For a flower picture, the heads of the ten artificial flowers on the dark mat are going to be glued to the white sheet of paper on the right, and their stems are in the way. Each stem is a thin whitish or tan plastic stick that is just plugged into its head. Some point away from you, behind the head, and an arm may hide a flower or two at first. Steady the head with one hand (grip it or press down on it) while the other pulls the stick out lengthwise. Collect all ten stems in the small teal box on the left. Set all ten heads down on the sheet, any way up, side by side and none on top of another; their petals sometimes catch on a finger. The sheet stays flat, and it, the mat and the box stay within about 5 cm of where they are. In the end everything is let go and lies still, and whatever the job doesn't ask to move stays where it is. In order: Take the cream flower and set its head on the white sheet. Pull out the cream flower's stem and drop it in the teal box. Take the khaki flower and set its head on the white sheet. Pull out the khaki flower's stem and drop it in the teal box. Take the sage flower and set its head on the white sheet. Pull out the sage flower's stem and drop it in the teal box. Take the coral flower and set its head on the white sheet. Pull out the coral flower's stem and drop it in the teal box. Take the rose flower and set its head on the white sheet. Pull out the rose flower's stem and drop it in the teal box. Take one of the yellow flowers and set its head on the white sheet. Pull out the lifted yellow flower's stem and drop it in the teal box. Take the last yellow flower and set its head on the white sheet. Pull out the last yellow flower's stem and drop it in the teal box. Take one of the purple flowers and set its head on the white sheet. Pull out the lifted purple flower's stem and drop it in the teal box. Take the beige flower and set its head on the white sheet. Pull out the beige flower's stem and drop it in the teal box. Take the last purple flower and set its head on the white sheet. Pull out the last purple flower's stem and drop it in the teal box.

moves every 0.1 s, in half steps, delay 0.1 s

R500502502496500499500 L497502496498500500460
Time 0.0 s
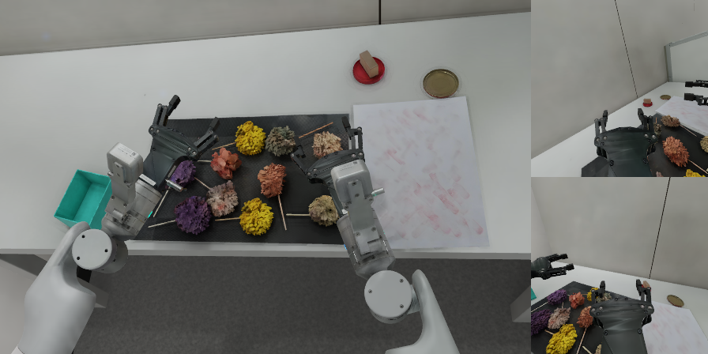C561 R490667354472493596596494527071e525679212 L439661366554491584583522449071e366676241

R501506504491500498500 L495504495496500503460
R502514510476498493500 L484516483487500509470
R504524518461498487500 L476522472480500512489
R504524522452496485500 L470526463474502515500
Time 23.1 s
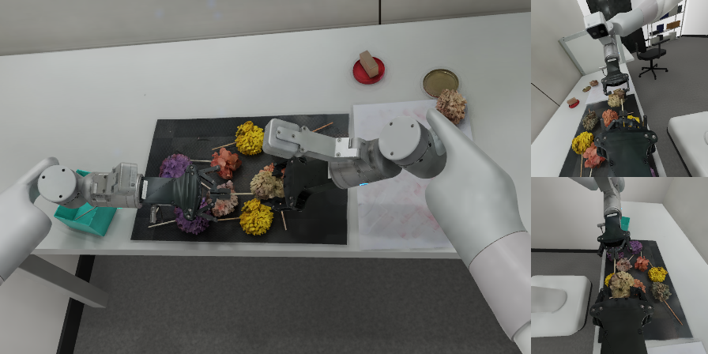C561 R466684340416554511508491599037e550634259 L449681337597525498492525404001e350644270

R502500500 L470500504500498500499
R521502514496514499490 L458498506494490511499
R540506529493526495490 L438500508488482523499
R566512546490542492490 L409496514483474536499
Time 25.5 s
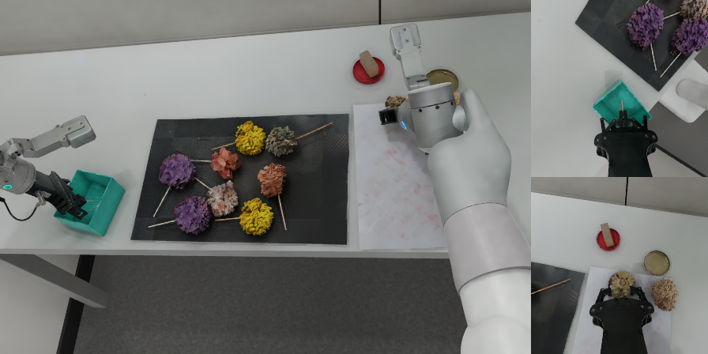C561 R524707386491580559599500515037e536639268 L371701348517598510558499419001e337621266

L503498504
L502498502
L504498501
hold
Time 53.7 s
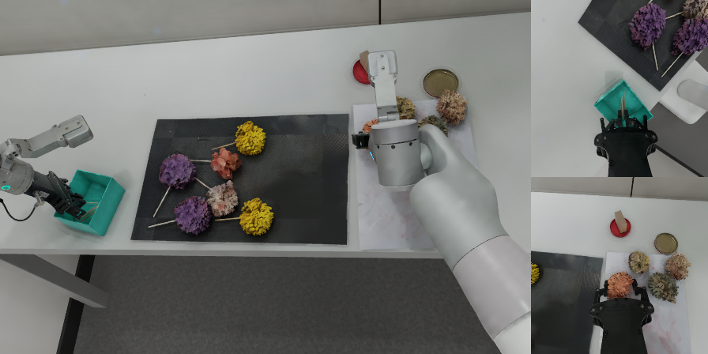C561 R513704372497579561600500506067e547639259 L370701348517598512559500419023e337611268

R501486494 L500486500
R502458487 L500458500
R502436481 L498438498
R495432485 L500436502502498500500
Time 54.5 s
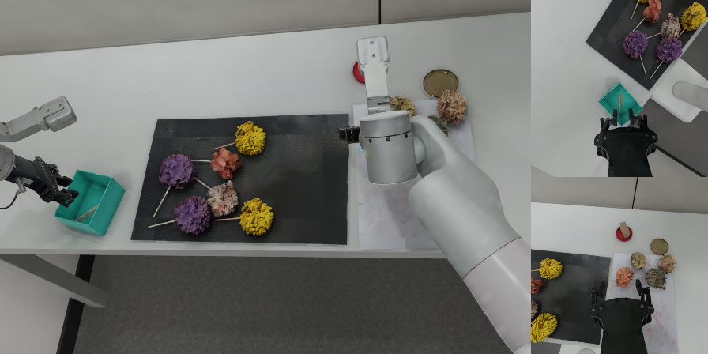C561 R504689367496579562600499508070e549638258 L375686348525596515554499416027e334607264

R356496482505488503500 L555498497517518474500
R351502479504488501500e436544529 L556498497517520472500
R351504479504488501500e428544529 L556496495517520472500
R349508477503488504500 L556498497517520472500
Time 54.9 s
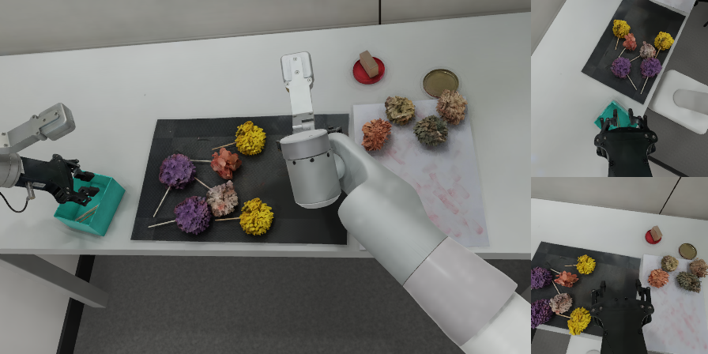C561 R476688364491576564599499515070e538643264 L387685349546586522540502409027e332610261

R353508480504488501500 L556498497515520473500
R364512480504488501500 L550500496513518475500
R376514480504490501500 L545498499514516477500
R420514487502494500500 L531500500509512486500
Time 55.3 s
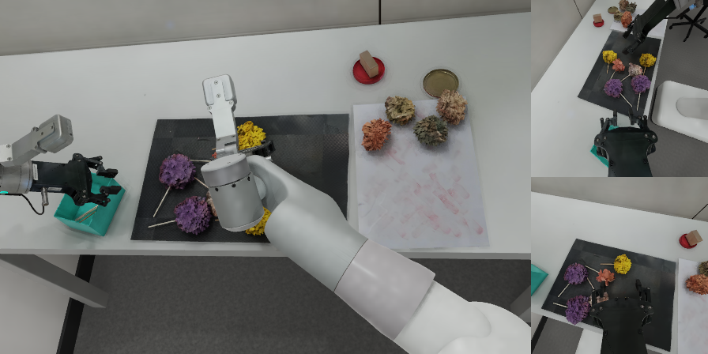C561 R451689361486574566598500522070e526647269 L398684348563574523529506404027e331613260

R453510491 L514502499505506493500
R485504497e485512497 L506500499
R493500497e493510495
R500504498
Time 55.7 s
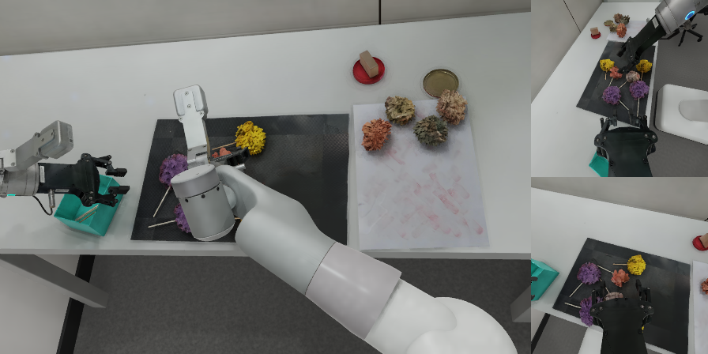C561 R443690359484574566597499524070e519649270 L401684348568570523525508403027e332615260

hold
hold
R498508502
R497514507
R493538516
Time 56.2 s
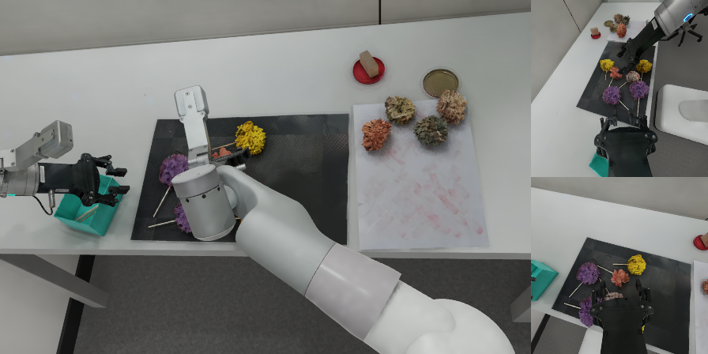C561 R443692360484573566597500523070e518650270 L401684348568570523525508403027e332615260

R490558522
R494564522
R496562519
R496542511
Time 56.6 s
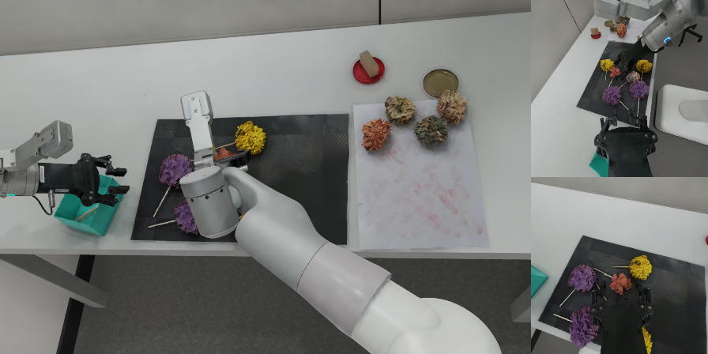C561 R442701365484573566597500524070e515650271 L401684348568570523525508403027e332615260

R498524502
R498508500
R498504500
hold
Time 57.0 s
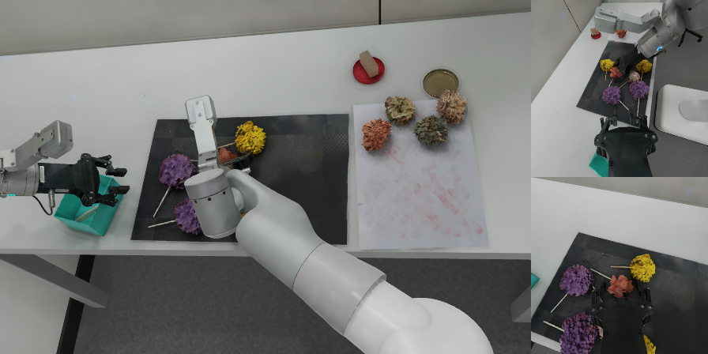C561 R441706366484574566597500523070e513651271 L401684348568570523525508403027e332615260

hold
hold
hold
R500500498500498500460
R500500500500498500460
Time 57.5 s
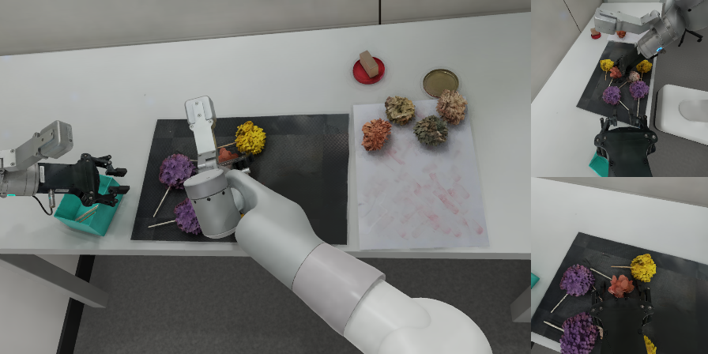C561 R441706366484574566597500524064e513651271 L401684348568570523525508403027e332615260

R502500502502500500460 L502500500
R504500501502500500462 L506502501502502498500
R502494500500500500467 L522502500506506491500
R502488500500500500467 L535502501509510486500
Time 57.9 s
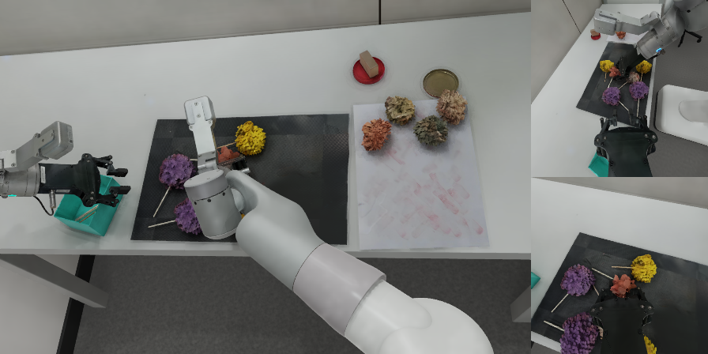C561 R441706366484573566597499524034e513650271 L403684348570567523524509403027e332616261

R500460500500500500467 L543504500511512482500
R500436502 L547502499512514479500
R504428499499498504490 L546506497511514482500
R511436492497494505490 L547506499511512482500
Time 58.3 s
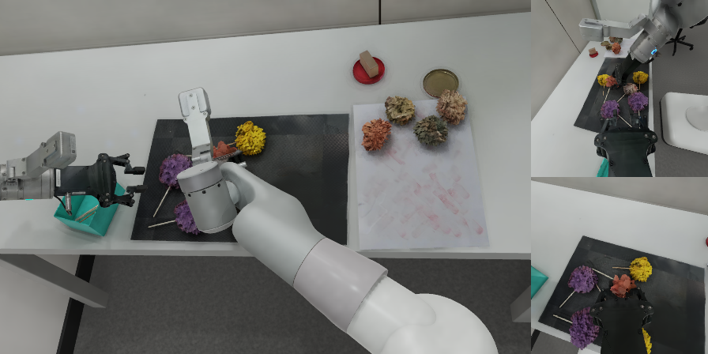C561 R441696364483575564597500525034e517648271 L412683348581555521516515402027e334620263

R535450471489484508490 L549504498512514479500
R551460451480474514490 L549504498512514479500
R567466448479474516490 L545506499511512482500
R563464447481474516490 L540506498509512484500
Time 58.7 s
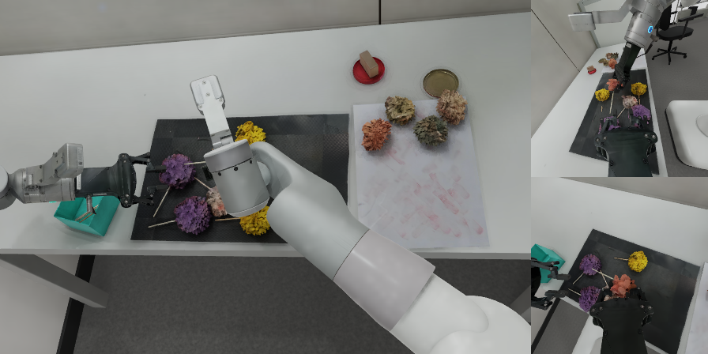C561 R449689355467580550591513540034e529644269 L422683348590540518509521403027e338625267

R544476465487482509490 L526504499506508491500
R526484487495492503490e536466495 L515504501503504495500
R505490495e519474502 L504500501
R507494503
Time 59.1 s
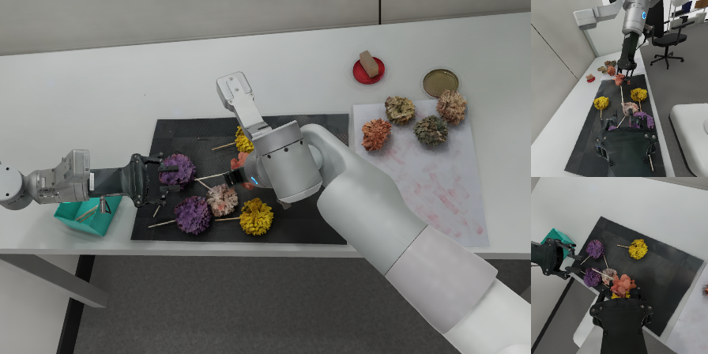C561 R456686350459581541586520547034e538640266 L425684347592535515507524403027e341628269

hold
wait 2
L511502502
L521504502500496500500
L535510503
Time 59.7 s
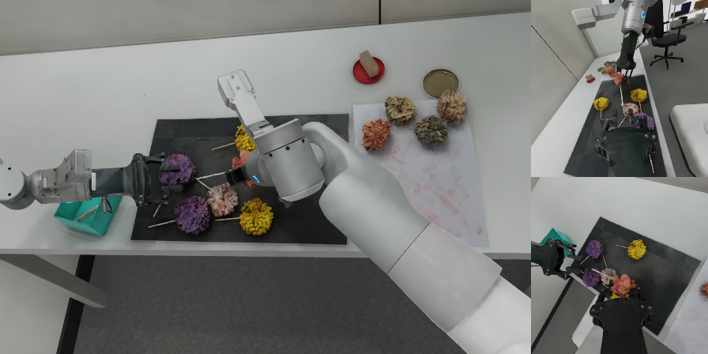C561 R456685350459581541586520547034e539639267 L427684348592535516507524403027e342628270

L543516500496496501500
L547520503
L547522503
L533518504
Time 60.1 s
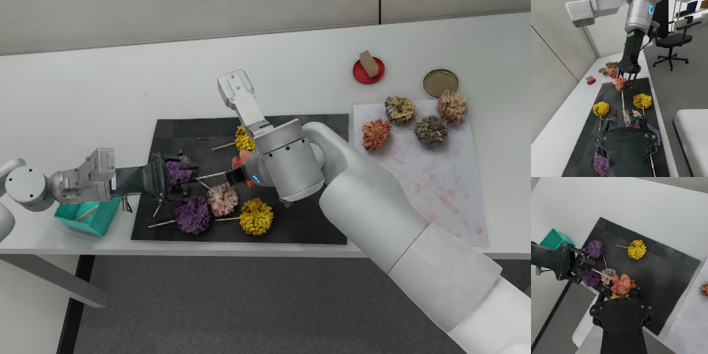C561 R456685350459581541586520547034e539639267 L435686349592534518510524403027e344630272

L519514502
L505510503
L500508500
L498508500
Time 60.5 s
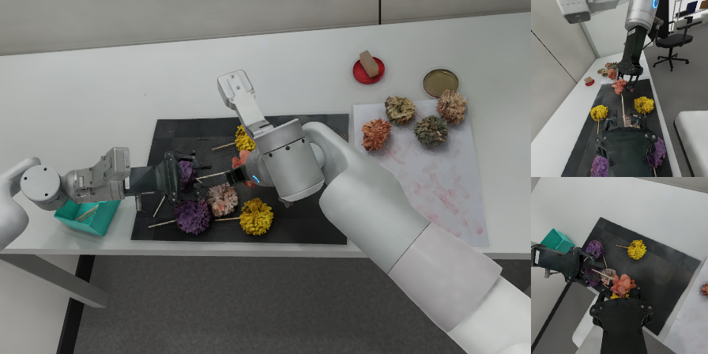C561 R456685350459581541586520547034e539639267 L439687349592534518510524403027e347631273

L498506500
L498506500
L498506500
L500504500
hold
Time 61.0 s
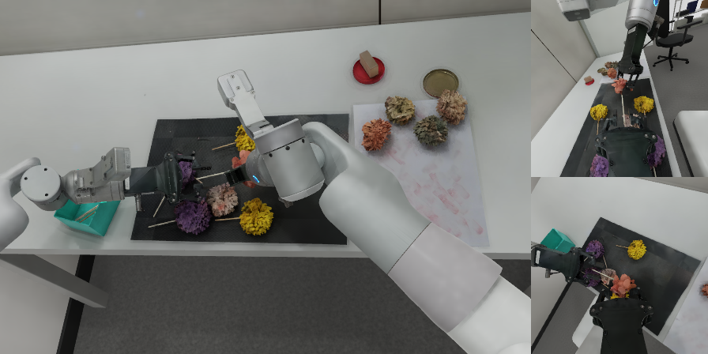C561 R456685350459581541586520547034e539639267 L439688349592535518510523403027e347631274

hold
L500500500500500500473
L500500500500500500473
L500500500500500500484
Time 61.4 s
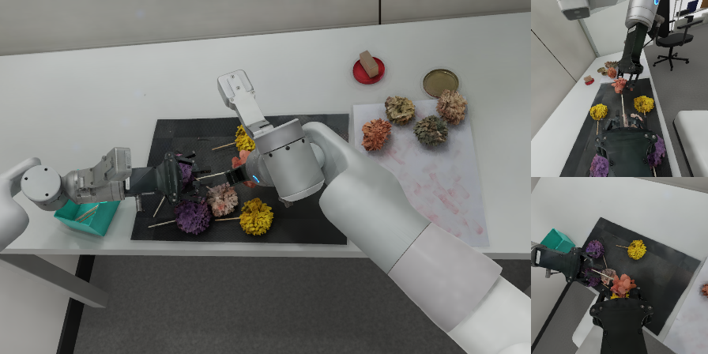C561 R456685350459581542586520547033e539638267 L439688349592535517510523403000e347631274

Re509480504
Re511476504 L492502500
L486502501
L465504499
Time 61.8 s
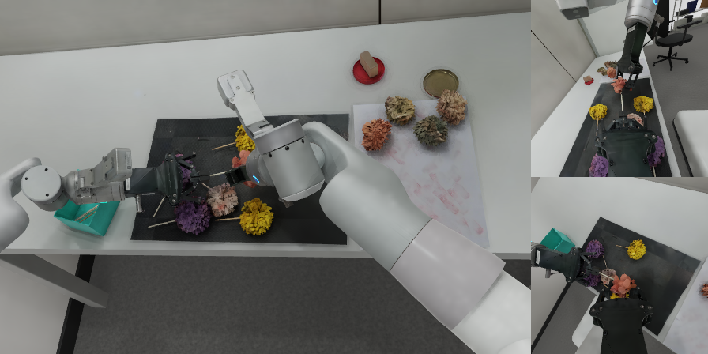C561 R456685350459581541586519547033e540636267 L439688349592535517509523403001e346631273

L449506498
R500500500 L457504498
R502500500e511476502 L471500500
R529504502502506500490e525476491 L459494500494492509500
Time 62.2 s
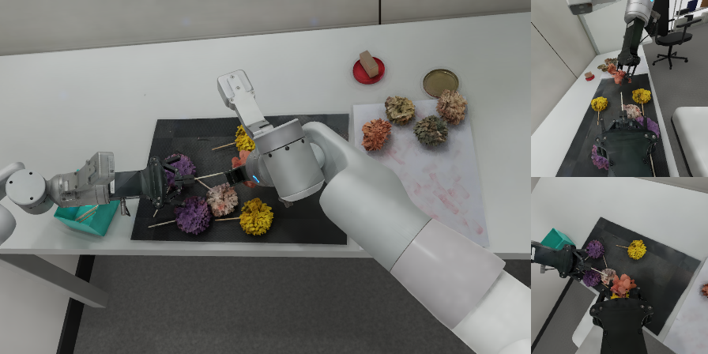C561 R455685350459581541586520547033e541636267 L431689349592536518510523403001e343630271

R558504505505510497490 L439490500486484521500
R593512504507514495490 L410480499480478534500
R615518504509518492490 L394476499476474542500
R627520503509520492490 L384470501476472544500
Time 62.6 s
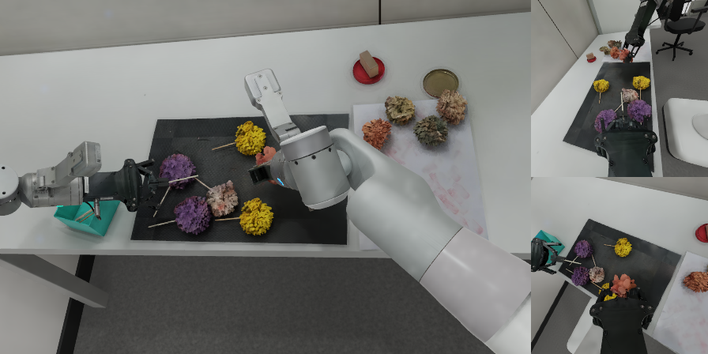C561 R469686351465580548590515541033e548633262 L416689349580556523519512403001e336622265

R627518503509520494490 L385470498474474544500
R627518503509520494490 L385470498474472544500
R627518503511520492490 L388468500476472544500e492470489
R625518502511520492490 L392474499476474542500e502476502
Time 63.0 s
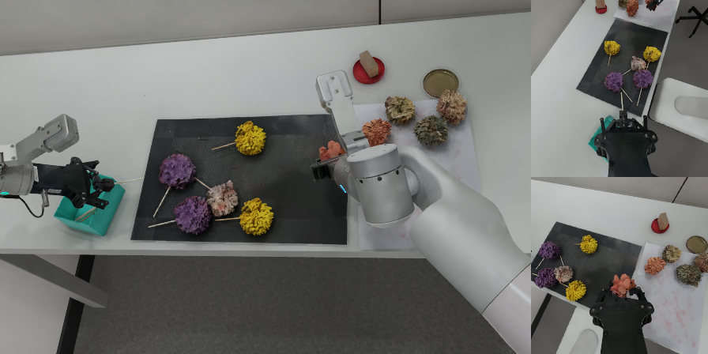C561 R495689353477577559596507528033e558631250 L390686348551583522537502407001e331612260

R626520499509520494490e531500443 L396478502475474540500
R609530503507516495490e520506457 L425502505483480530500
R591540508505514497490 L456524505491488518500
R551552512502510500490 L477552498493496507500
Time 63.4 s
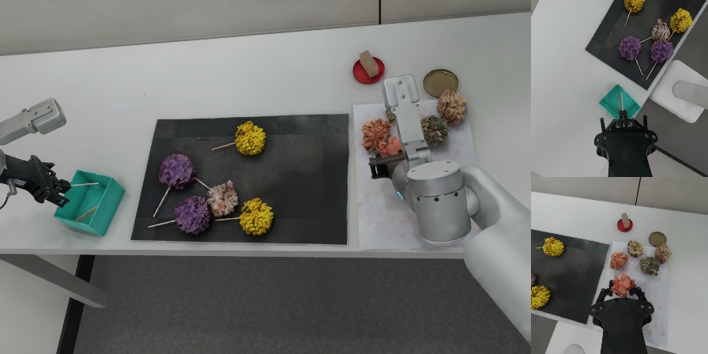C561 R519692355488574567599500517033e564631241 L372685348525596515552500414001e333609262

R525562513 L494568499
R498560513 L502564498
R494554513 L503554495
R494536509 L504532497
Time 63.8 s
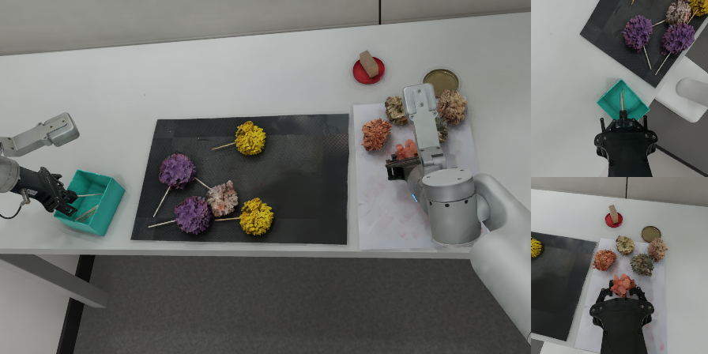C561 R524704358491573568599500513033e562634242 L369698348523596513553499415001e335612264

R495522503 L504516499
R498510500 L505504503
R498508498 L504502501
R498504498 L504500501
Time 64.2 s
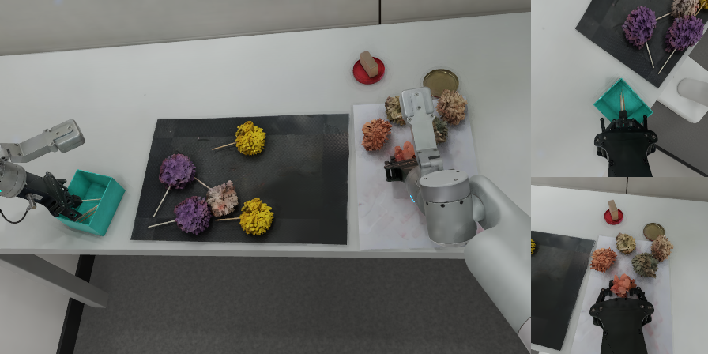C561 R524706359491573567599500513033e561636244 L369701347523597513553499415001e335613265

R496504499 L504498501
R495504497 L504498501
R495504497 L504498501
L504500501
hold
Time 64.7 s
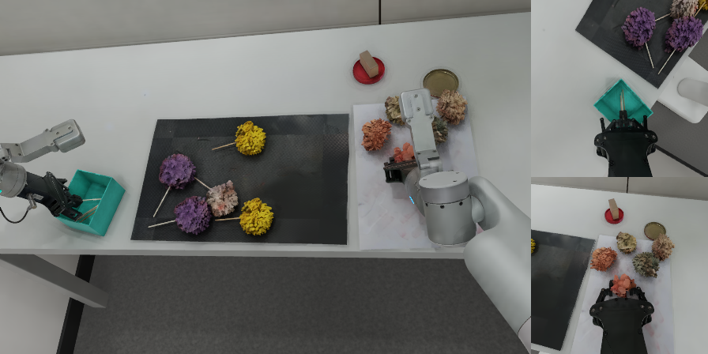C561 R523706359491573567599500513033e561636244 L370701348523596513553499415001e335613265

hold
hold
hold
R500498502500500500539 L500500500500500500528
R500500500500500500539 L500498500500500500528
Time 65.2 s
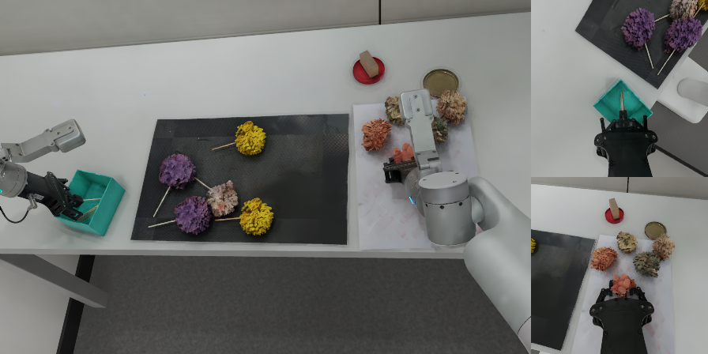C561 R523706359491573567599500513038e561636243 L370701348523596513553499415006e335613265

R502494498500500500533 L500492500500500500520
R503486493500500500513 L500486500
R506460487 L498458500
R506436480 L498436498
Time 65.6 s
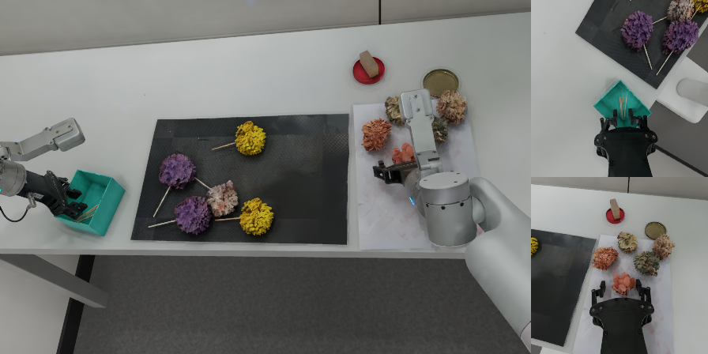C561 R523703357490574567599501514070e562634242 L370697347524596513552498415027e335612265

R500432480502498498500 L500436502
R492442481502494498500 L506446501502500500500
R453460477502480500500 L528466497504504489500
R421476473502466500500 L548482495506506480500
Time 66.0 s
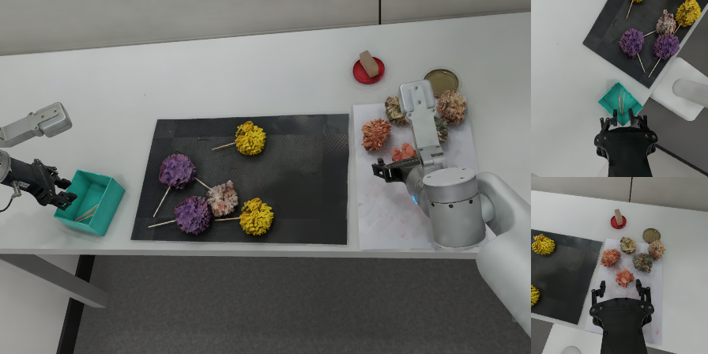C561 R521693353488574567598500518070e565630239 L372687347526596513552498414027e334609263

R393488464500456500500 L566492491506510476500
R384492462500452498500 L575494487505512475500
R374494462500450498500 L577494487507514472500
R372496462500450500500e480516531 L575494487507514472500
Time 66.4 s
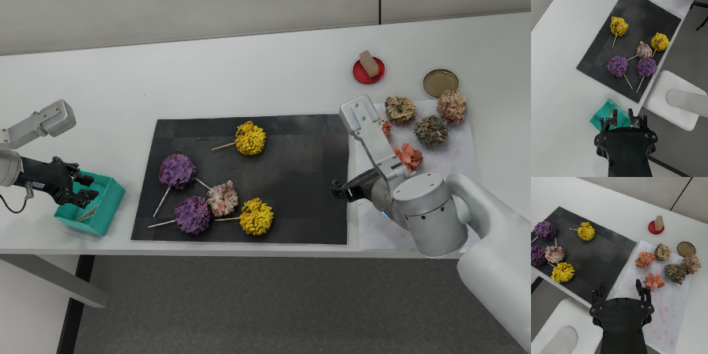C561 R496691345465574558585499552070e564630242 L389684346546587515543493410027e333611262

R372498460500450500500e475520538 L575494487507512472500
R372504460498450500500 L577494489507512472500
R382506462498454500500 L571496488505512475500
R394506468500458500500 L567496489504512477500
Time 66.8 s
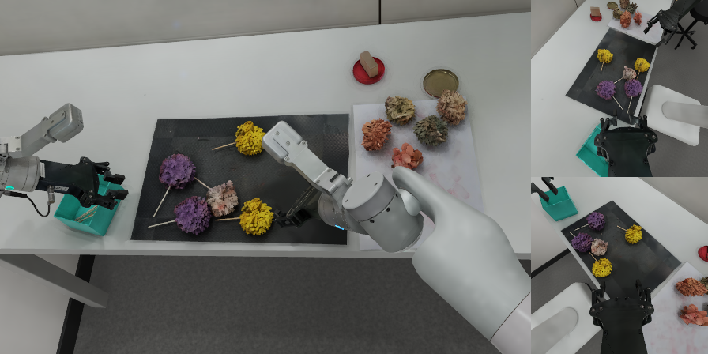C561 R473691337449574543564500576070e560632248 L403682344562577515534490407027e333615262

R431506481500472500500 L545498491503508485500e505524503
R464502493500486500500 L522502496501504494500e502518500
R490500500 L509502496
R494500501
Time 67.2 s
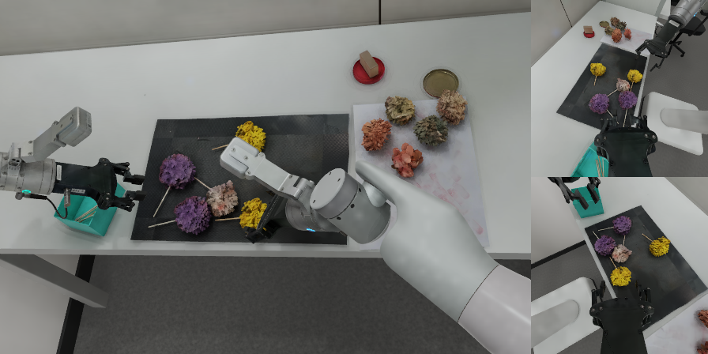C561 R461692333442574534550500586070e555632255 L411682343570570513528489405027e333618263

hold
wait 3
R499506504
R495514505
R487538509
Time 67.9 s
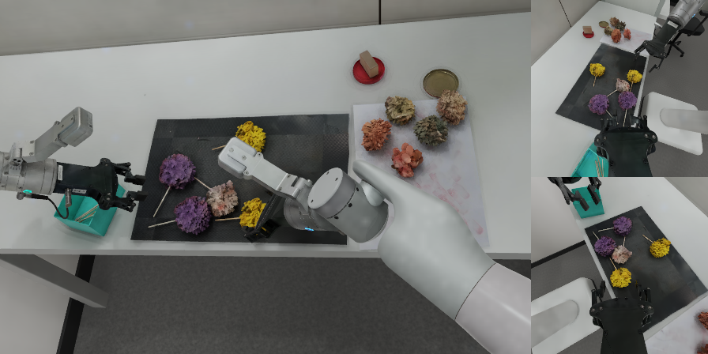C561 R460693334442574534550499587070e554633256 L411682343570570513528489405027e334618263

R482558514
R482566510
R481564508
R486544503
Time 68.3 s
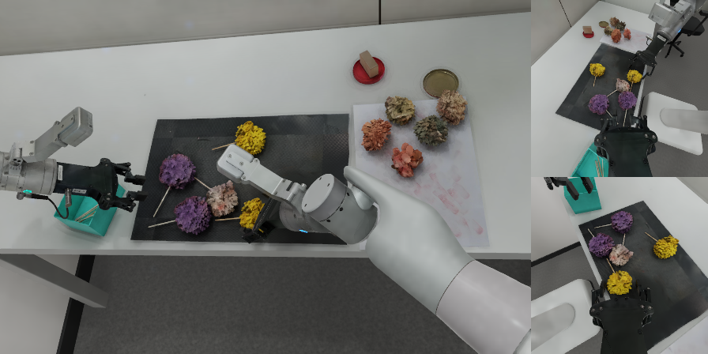C561 R456704337442574534550499587070e550637258 L411682343570570513528489405027e334618263

R494526499
R498510500
R500506498
hold
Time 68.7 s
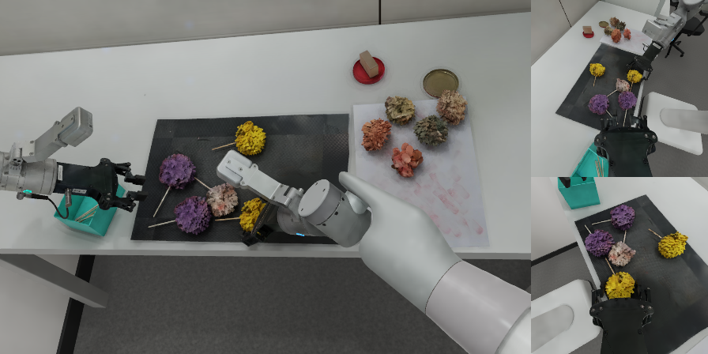C561 R455707337442574534550500587070e548638259 L411682343570570513528489405027e334618263

R500504498
R500504498
hold
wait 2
R500500500500500500460
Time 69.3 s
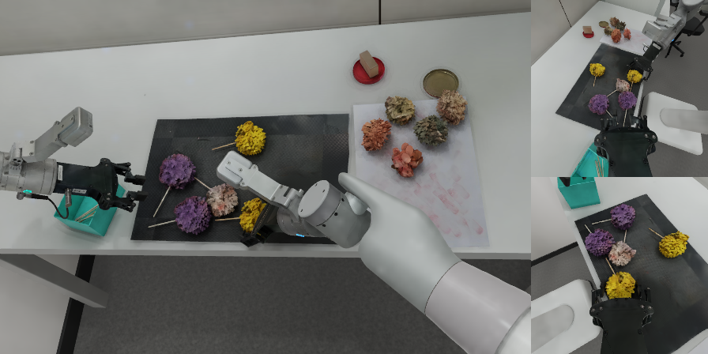C561 R455707337442574534550500587070e548639259 L411682343570570513528489405027e334618263

R500500500500500500460 L498500500
R500500500500500500460 L504500499501500496500
R500500500500500500460 L512498498503502493500
R500494500500500500460 L533498493503506485500
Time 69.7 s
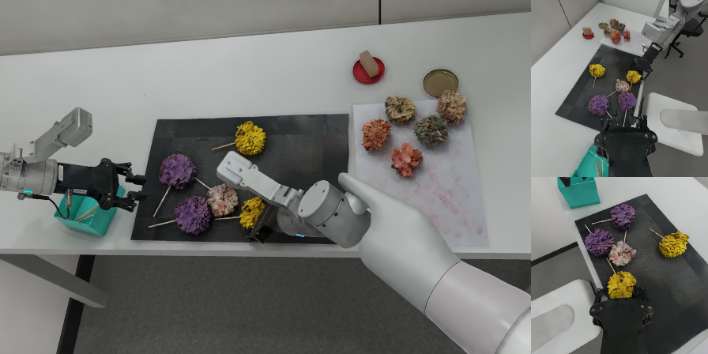C561 R455707337442574534550500587049e548638259 L412682343572569513527489404027e334619263

R500486500500500500460 L553498491506510476500
R500458502 L567502487507512472500
R503432505 L573500486508512470500
R512424510505498507490 L575500485508514468500
